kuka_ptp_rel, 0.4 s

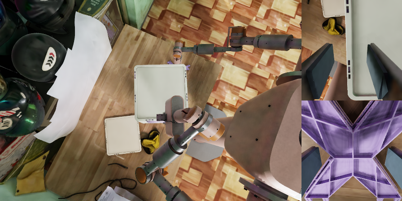R joints 130 -80 -132 -35 36 75 4, 413 -312 28, -14 -2 -99, 18 -98 0, 68. L joints -148 -102 155 -111 -55 134 -126, 367 97 587, 17 7 -98, 44 -90 1, 35. Camera 406 157 1360, 7 -13 -99, -90 -43 -1

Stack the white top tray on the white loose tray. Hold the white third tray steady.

R: PTP_REL {A1 -3.04, A2 5.13, A3 -0.31, A4 -17.68, A5 -1.81, A6 6.72, A7 3.41}
R: GRIP(78.0)
L: GRIP(34.4)
